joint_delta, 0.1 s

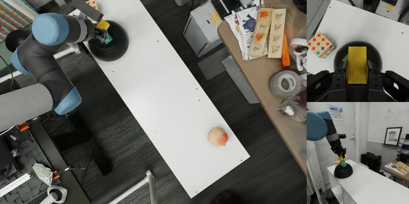R joints -175 -67 116 -160 -82 -19, 587 215 163, 34 16 -93, 42 -91 0, 29. Camera 607 -137 1026, 2 4 -100, 86 -50 0

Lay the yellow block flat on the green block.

R499514504484500499471
